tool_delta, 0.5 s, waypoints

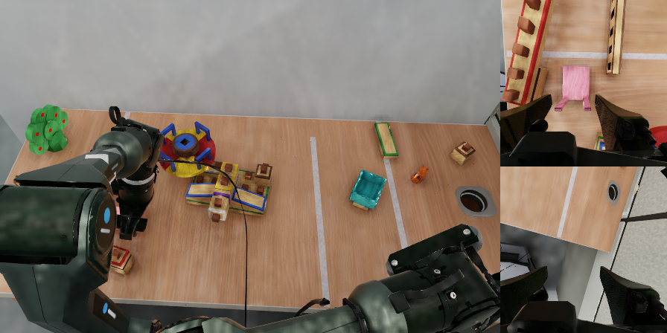R 298 569 152, 46 88 11, 85 -47 23, 85. L -219 664 368, -25 97 0, 3 1 100, 73. Camera 712, 0 81 58, 100 0 0

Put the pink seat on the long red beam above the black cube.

R500500500500500500501 L503502526500501500501
